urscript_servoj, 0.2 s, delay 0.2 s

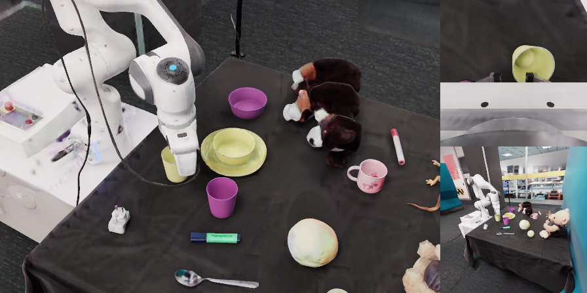R joints -13 -20 -8 -149 3 125 -22, 367 -133 116, -8 9 -99, -70 70 12, 37. Camera 904 -864 982, -37 64 -68, 87 50 0
servoj([-0.2323, -0.3457, -0.1412, -2.5980, 0.0493, 2.1731, -0.3900])
rq_move(137)

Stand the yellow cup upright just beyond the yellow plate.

servoj([-0.2384, -0.3533, -0.1403, -2.6065, 0.0346, 2.1836, -0.3951])
rq_move(134)
